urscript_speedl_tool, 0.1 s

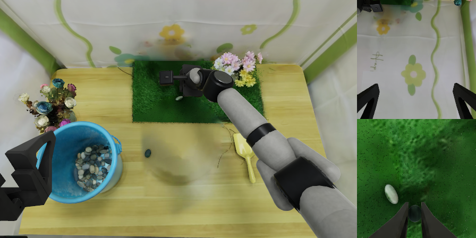R 5 685 353, -35 92 18, -3 -21 98, 15. L -217 266 64, 1 60 80, -100 2 0, 89. Camera 731, -1 95 33, 100 2 0

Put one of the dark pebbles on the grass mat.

speedl(in_tool([-0.001, 0.002, 0.017, 0.00, 0.00, 0.00]), a=5) # right
rq_move(230) # right
speedl(in_tool([0.000, 0.000, 0.000, 0.00, 0.00, 0.00]), a=5) # left
rq_move(3) # left
